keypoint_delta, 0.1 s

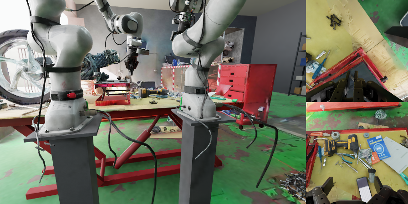R 190 -150 1108, -12 89 44, 98 2 22, 90. L -150 28 993, -16 98 8, -45 1 -89, 12. Camera 233, 0 22 98, 100 0 0

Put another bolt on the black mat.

L540519512511501492523502495
